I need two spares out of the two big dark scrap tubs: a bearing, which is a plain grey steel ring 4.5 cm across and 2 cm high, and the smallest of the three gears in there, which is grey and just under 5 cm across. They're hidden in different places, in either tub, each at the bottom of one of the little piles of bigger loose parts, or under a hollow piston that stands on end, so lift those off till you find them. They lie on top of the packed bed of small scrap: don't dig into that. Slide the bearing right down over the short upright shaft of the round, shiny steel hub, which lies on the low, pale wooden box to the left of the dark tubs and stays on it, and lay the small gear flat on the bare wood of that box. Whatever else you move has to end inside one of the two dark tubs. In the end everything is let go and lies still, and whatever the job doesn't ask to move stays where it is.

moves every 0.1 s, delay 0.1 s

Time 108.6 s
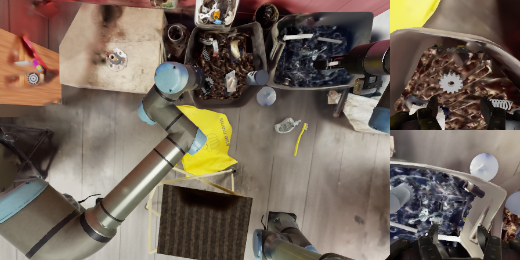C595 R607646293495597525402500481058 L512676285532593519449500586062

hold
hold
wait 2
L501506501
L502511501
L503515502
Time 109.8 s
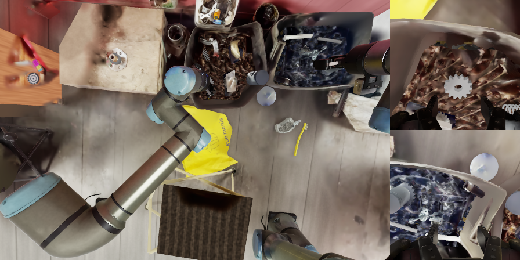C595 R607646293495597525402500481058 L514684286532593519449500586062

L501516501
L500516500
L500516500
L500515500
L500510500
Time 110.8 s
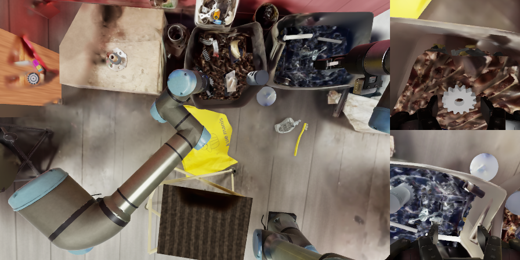C595 R607646293495597525402500481058 L514692286532593519449500586062

L500501500500500500460
L500501500500500500460
L500501500500500500460
L500501500500500500460
L499496499
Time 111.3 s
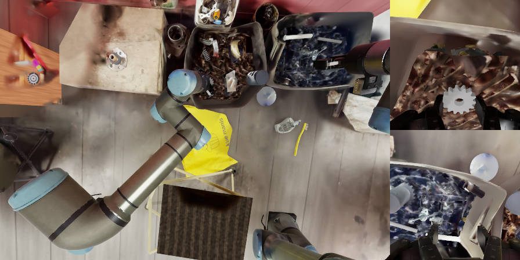C595 R607646293495597525402500481058 L514692286532593519449500586048

L499491499
L499486499
L501482501
L501480501
L501481501
L501480501
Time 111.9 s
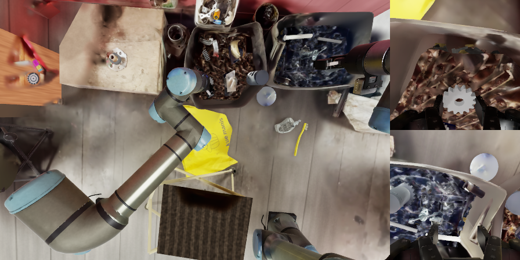C595 R607646293495597525402500481058 L514687286532593519449500586048

L501480501
L501480501
L501481501
L501481501
L500480501
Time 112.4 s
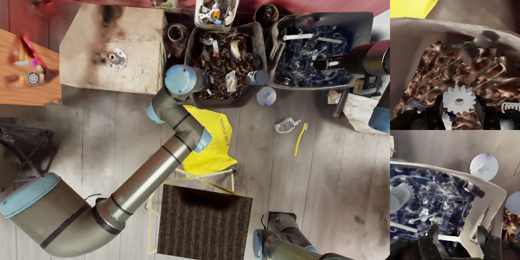C595 R607646293495597525402500481058 L514681286532593519449500586048

L500480501
L501480501
L501481501
L501480501
L500485501
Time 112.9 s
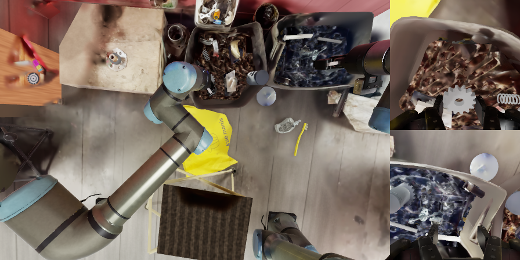C595 R607646293495597525402500481058 L514675286532593519449500586048

L500490501
L500494500
L500495500
L500496500
hold
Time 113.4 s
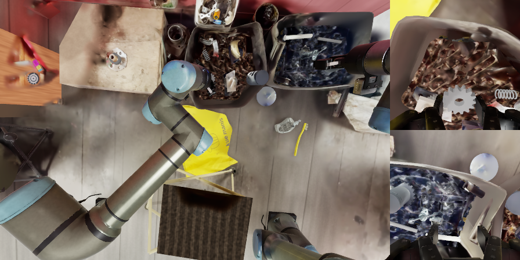C595 R607646293495597525402500481058 L514672286532593519449500586048

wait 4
L484498506500498500490
L442494517500492500490
L387490527500485500490
L347487525500479500490
L395491513500486500490
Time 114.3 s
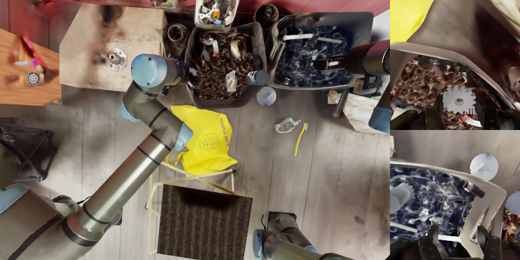C595 R607646293495597525402500481058 L480669294528593524436500577048

L398493503500486500490
L403497497500487500490
L400497495500486500490
L456498496500494499490
L490500499
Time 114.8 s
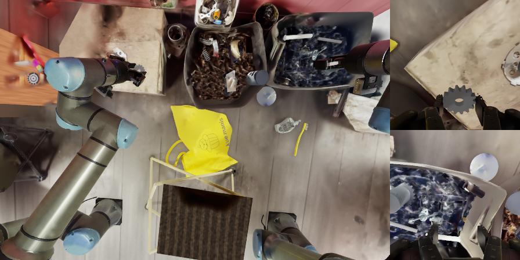C595 R607646293495597525402500481058 L440667294523593529423500563048

hold
hold
hold
L500506500
L500512500
L500517499
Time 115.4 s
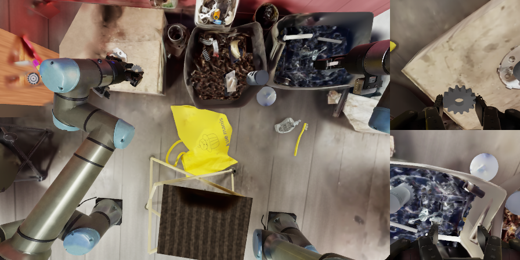C595 R607646293495597525402500481058 L440667294524593529423500564048

L500518500
L500517500
L500517500
L500512499
L500511499
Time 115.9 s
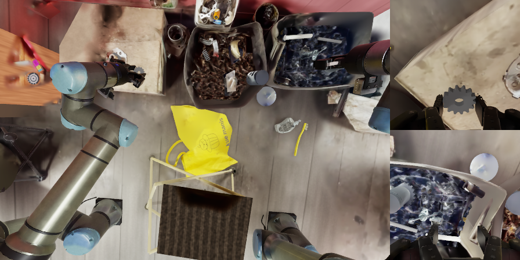C595 R607646293495597525402500481058 L440674294524593529423500564048

L500511499
L500513499
L500512499
L500511500
L500511500
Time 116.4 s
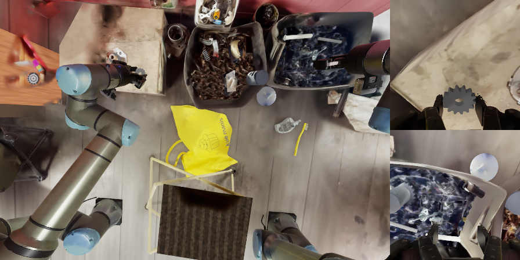C595 R607646293495597525402500481058 L440678294524593529423500564048

L500509499
L500507499
L500504499
L500503500500500501517
L500502500500500501517
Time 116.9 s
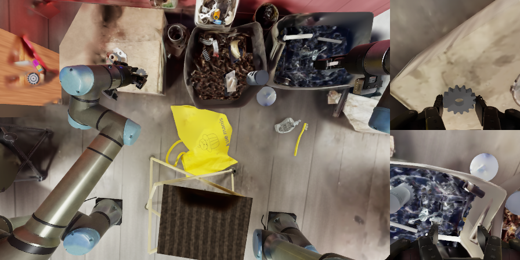C595 R607646293495597525402500481058 L440680294524593529423500564048

L500502499500500500517
L500502499499500500514
L500496500
L499490501
L500485500
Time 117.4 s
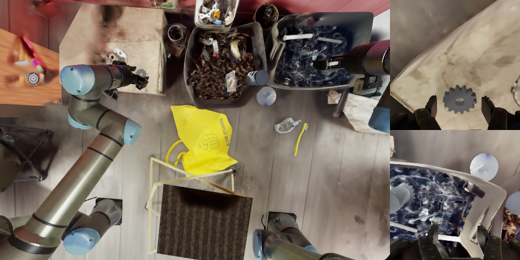C595 R607646293495597525402500481058 L440680293523593528423500564064

L500482500
L500487501
L500493501
L500497501
L500498500
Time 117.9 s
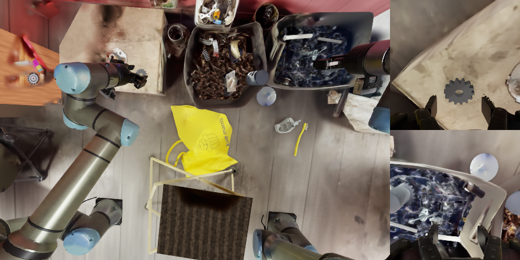C595 R607646293495597525402500481058 L440676293524593528423500564064

L500498500
L500497500
hold
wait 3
L497482491
L489444468
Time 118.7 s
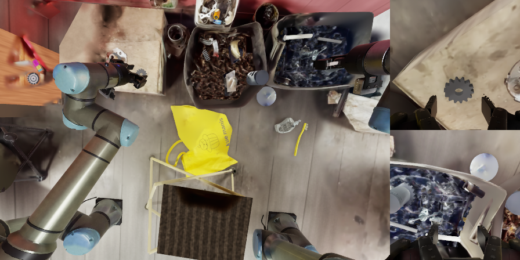C595 R607646293495597525402500481058 L440674293523593528423500564064

L481412446
L481421448
L490459471
L498491492
hold
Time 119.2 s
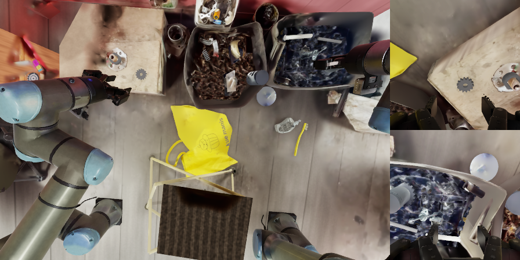C595 R607646293495597525402500481058 L434648276524593529423500564064

hold
hold
hold
hold
hold
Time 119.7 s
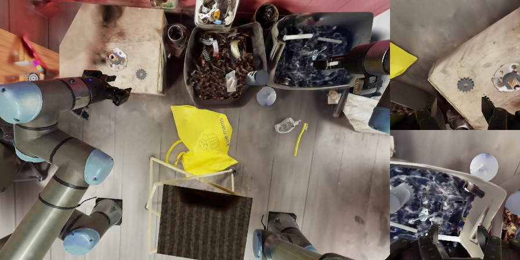C595 R607646293495597525402500481058 L434648276524593529423500564064

hold
hold
hold
hold
hold
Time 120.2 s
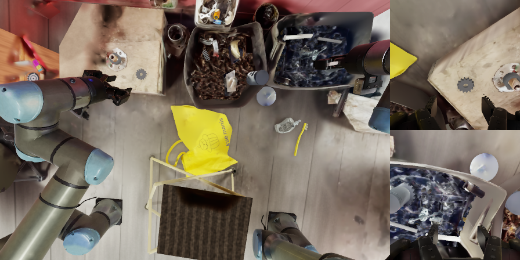C595 R607646293495597525402500481058 L434648276524593528423500564064

hold
hold
hold
hold
hold
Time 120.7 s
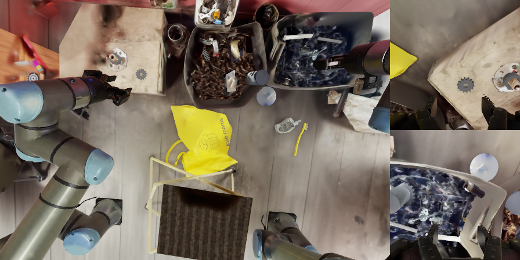C595 R607646293495597525402500481058 L434648276524593528423500564064

done
